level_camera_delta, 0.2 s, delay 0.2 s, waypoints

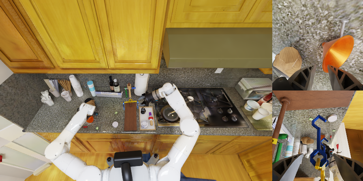R 13 835 624, -80 59 5, -7 -1 -100, 52. L -472 1009 617, -31 88 36, -27 29 -92, 20. Camera 1111, -1 74 68, 100 1 0

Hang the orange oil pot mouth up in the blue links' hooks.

R500500500500500500499 L493512503500498500499
